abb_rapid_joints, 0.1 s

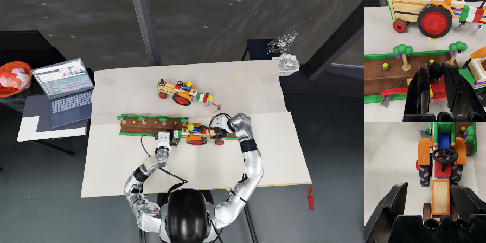R joints -98 -58 81 43 48 11 87, 354 -131 187, 1 62 -79, 100 -6 -4, 54. L joints -42 40 -25 -22 -74 42 47, 384 76 136, 91 -20 -38, -20 -98 3, 17. Camera 77 4 1031, 37 1 -93, -3 -100 -2
T_ROB_R: MoveAbsJ [-97.8,-58.1,80.7,42.8,48.5,11.2,87.1], vmax, fine, tool0;
T_ROB_R: g_MoveTo 54.4;
T_ROB_L: MoveAbsJ [-42.2,40.4,-24.9,-21.5,-74.3,41.7,46.6], vmax, fine, tool0;
T_ROB_L: g_MoveTo 16.9;

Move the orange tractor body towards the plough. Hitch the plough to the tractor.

T_ROB_R: MoveAbsJ [-91.2,-65.7,74.9,38.2,57.9,6.9,86.2], vmax, fine, tool0;
T_ROB_R: g_MoveTo 54.9;
T_ROB_L: g_MoveTo 2.3;
